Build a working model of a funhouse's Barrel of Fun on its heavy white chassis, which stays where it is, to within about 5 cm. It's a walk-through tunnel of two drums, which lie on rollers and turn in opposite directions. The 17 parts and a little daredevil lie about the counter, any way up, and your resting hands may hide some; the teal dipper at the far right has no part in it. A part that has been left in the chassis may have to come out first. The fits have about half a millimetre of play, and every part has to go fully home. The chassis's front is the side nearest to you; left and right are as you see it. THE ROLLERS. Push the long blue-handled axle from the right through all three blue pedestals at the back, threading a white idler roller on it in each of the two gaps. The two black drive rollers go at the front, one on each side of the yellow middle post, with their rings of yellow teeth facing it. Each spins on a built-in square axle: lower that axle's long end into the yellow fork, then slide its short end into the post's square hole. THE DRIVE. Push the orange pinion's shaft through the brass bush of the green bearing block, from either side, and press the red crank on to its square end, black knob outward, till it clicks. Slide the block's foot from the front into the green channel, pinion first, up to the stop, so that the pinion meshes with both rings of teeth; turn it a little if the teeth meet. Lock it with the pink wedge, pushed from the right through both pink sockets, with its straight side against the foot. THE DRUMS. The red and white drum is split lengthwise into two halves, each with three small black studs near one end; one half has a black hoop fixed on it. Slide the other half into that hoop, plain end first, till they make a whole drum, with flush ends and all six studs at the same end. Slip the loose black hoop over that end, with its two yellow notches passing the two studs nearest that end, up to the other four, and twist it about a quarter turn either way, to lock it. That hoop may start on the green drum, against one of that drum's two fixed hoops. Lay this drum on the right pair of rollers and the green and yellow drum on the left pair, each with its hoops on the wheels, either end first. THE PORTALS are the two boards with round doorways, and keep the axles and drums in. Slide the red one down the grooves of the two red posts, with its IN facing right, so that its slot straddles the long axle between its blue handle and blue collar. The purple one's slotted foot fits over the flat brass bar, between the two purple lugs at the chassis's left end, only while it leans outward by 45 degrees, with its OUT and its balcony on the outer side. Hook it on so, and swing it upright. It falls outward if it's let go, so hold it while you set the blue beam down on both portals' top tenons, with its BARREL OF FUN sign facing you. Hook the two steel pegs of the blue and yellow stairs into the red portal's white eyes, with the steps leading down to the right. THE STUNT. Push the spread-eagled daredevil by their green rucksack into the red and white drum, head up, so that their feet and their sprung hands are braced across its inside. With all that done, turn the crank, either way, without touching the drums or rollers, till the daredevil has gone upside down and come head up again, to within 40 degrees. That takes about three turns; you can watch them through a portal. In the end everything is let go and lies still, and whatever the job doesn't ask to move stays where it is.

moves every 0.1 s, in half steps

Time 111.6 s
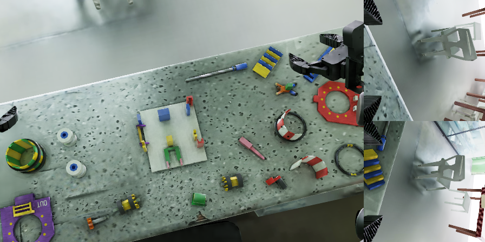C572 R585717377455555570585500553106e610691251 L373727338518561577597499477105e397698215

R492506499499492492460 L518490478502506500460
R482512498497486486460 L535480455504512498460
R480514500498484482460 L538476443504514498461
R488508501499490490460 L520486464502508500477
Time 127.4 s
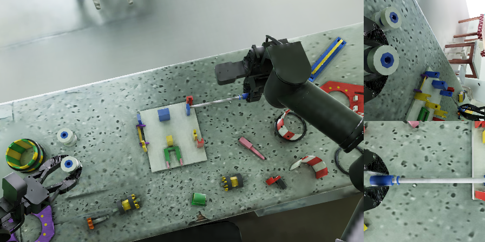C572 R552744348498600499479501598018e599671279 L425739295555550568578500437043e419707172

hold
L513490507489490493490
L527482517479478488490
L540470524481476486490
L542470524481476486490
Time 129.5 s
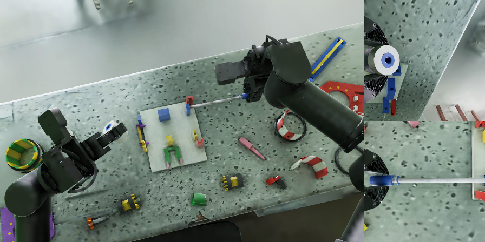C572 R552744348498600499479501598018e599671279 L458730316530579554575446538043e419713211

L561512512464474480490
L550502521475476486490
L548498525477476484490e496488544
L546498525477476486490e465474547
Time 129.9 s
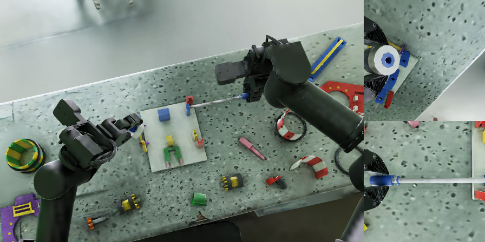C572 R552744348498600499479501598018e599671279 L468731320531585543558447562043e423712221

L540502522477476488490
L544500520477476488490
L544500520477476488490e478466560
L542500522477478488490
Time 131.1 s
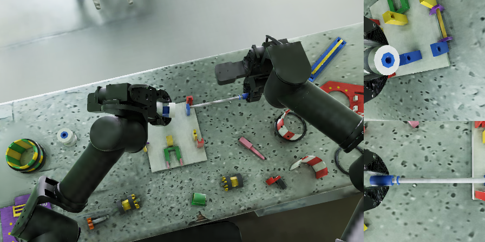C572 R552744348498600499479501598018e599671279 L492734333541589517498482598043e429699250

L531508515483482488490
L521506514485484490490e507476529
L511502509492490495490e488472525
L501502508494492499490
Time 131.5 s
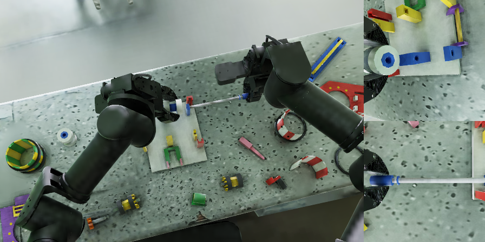C572 R552744348498600499479501598018e599671279 L496735335545588514487491599043e432695255

L507504507492492497490
L513504507492492495490
L513502509492490495490e498478520
L511502509490490495490e494474522
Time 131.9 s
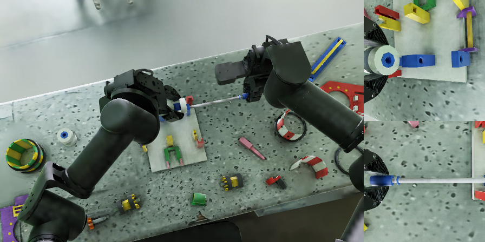C572 R552744348498600499479501598018e599671279 L499736336548587511481498598043e434693257

L503500508494494499490
L502502504
hold
hold
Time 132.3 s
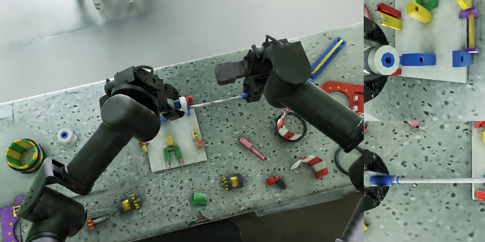C572 R552744348498600499479501598018e599671279 L499736337548587510479500598043e434691259

hold
L504500500500498500490
L506502501
L504508500
L502514500e484492502
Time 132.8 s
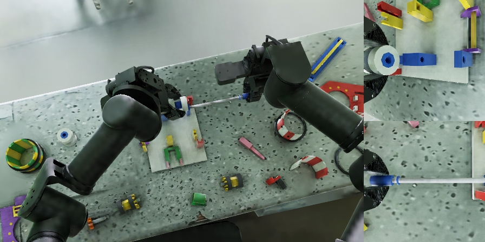C572 R552744348498600499479501598018e599671279 L500737337549587511478500598043e434691259

L500514498e480490504
L494510501
L494516499
L500500500
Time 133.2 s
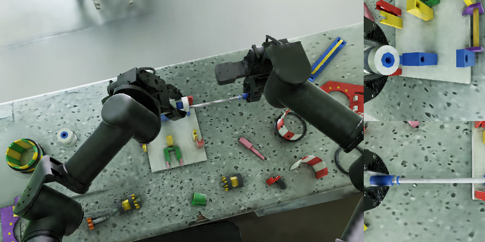C572 R552744348498600499479501598018e599671279 L500738337549587511478499598043e433690259

L500500500500500500490
hold
hold
hold
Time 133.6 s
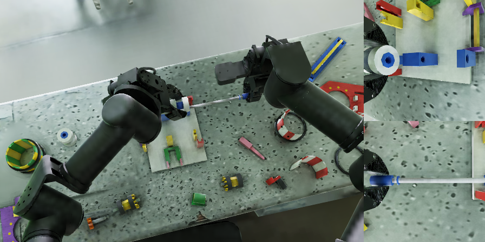C572 R552744348498600499479501598018e599671279 L500738337549587511479499598043e433690259

hold
L498500500
L498498500
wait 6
L496498500
L492498497
L494504497
L500510498
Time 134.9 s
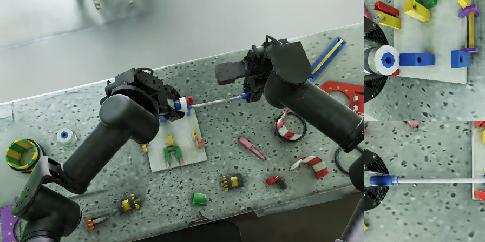C572 R552744348498600499479501598018e599671279 L499738337548587511478500598043e432690259

L502514500
L502514500
L502514500
L502514500
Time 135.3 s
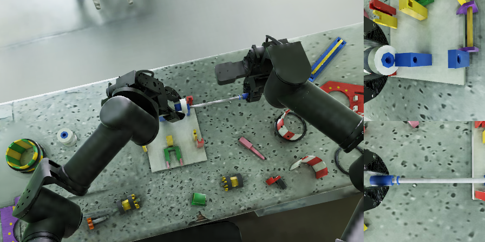C572 R552744348498600499479501598018e599671279 L499741337549587511479499598043e432691258

L502516500
L502516500
L500514500
L500514500
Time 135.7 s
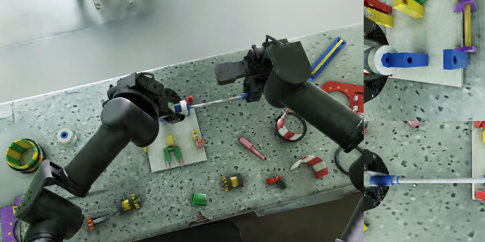C572 R552744348498600499479501598018e599671279 L499744337549587511479499598043e432692258

L502514502
L502514502
L500508500
hold
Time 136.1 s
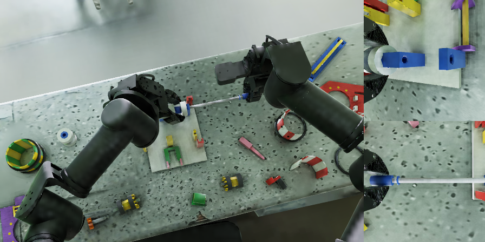C572 R552744348498600499479501598018e599671279 L499746337549587511479500598043e433693257

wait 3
R498498500
R498498500500500502490
hold
hold
R494498499
R490498497
R488498497
R484498498
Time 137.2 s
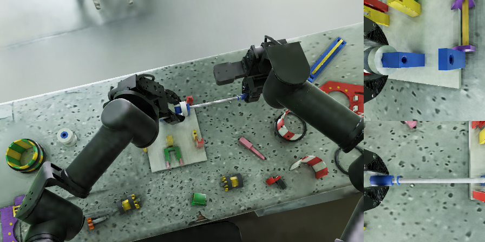C572 R550744348498600499479501598018e599671279 L499746337549587511479500598043e433693257

R484500496e495490508
R484500496e495488508
R490498499
R490498499
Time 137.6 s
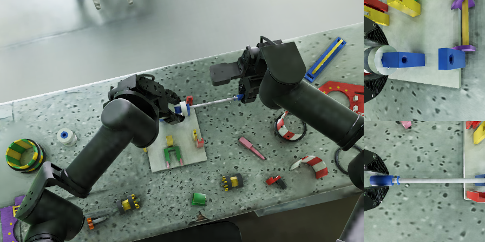C572 R548744347497600499479501598018e598669280 L499746337549587511479500598043e433693257

R486500499
R488500499
R488498497
R488498497
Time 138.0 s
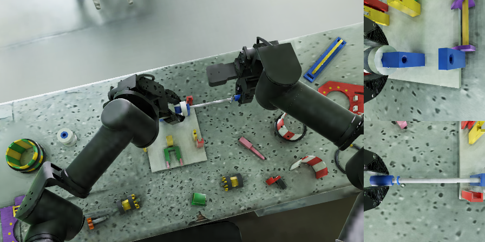C572 R545744347497600499479501598018e597670281 L499746337549587511479499598043e433693257

R488500499
R488500499
R486500497
R488500497
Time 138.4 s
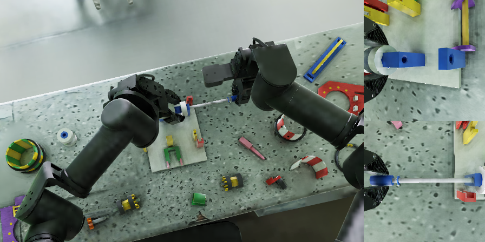C572 R543744346497600499479500598018e596670281 L499746337549587511479499598043e433693257

R488500497e495490508
R488500497e495488508
R492498499
R494500499
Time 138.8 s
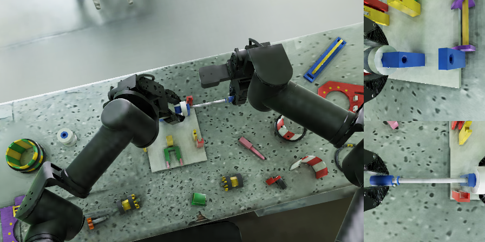C572 R541744346497600499479500598018e595669282 L499746337549587511479499598043e433693257

hold
hold
hold
L500500500500498500514
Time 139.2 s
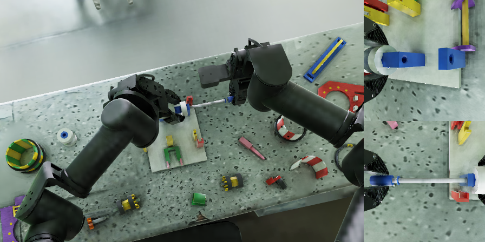C572 R541744346497600499479500598018e595669282 L499746337549587511478499598044e433693257

L500500500500498502513
L500500500500500500511
L504500498500502500505
hold
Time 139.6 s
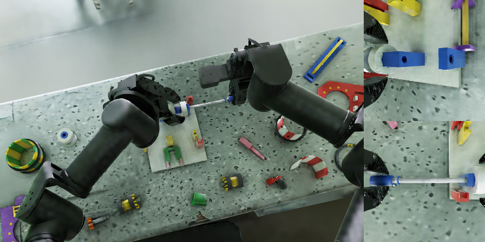C572 R541744346497600499479500598018e594669282 L499746337548587512478499598055e433693257

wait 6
R498500500
hold
R492500497
R488500497
R490498497
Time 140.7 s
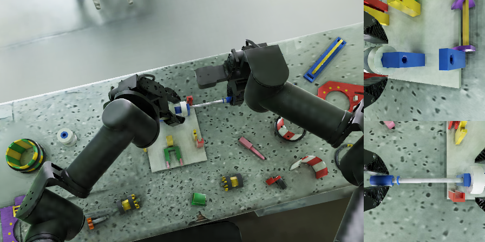C572 R539744346497600499479500598018e594669283 L499746337548587511478499598055e433693257

R494498499
R494498499
R492498499
R492498499
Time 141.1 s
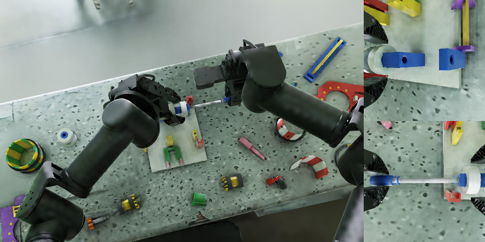C572 R537744345497600499479500598018e593669283 L499746337548587511478499598055e433693257

R492498499
R494498499
R490498497
R486498497
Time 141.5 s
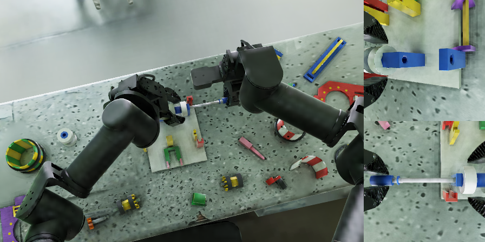C572 R536744345498600499479500598018e592669284 L499746337548587511478499598055e433693257

R488500499
R500500500
R500500500
hold
